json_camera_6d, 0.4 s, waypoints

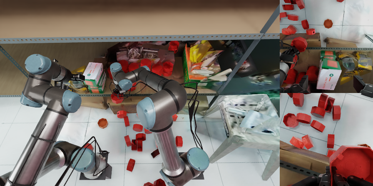R -141 15 1202, 4 59 81, -95 27 -15, 5. L -369 -71 844, 1 11 99, -100 2 1, 87. Camera 1424, -3 -57 -82
{"right": {"position": [-0.141, 0.015, 1.202], "rotation": [0.309, 0.761, -0.570, -0.950, 0.275, -0.149], "gripper": 0.005}, "left": {"position": [-0.369, -0.071, 0.844], "rotation": [0.015, 0.994, -0.110, -1.000, 0.016, 0.011], "gripper": 0.087}}

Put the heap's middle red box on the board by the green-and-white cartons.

{"right": {"position": [-0.196, -0.082, 1.287], "rotation": [0.280, 0.777, -0.564, -0.959, 0.247, -0.136], "gripper": 0.000}, "left": {"position": [-0.369, -0.071, 0.844], "rotation": [0.015, 0.994, -0.110, -1.000, 0.016, 0.011], "gripper": 0.087}}
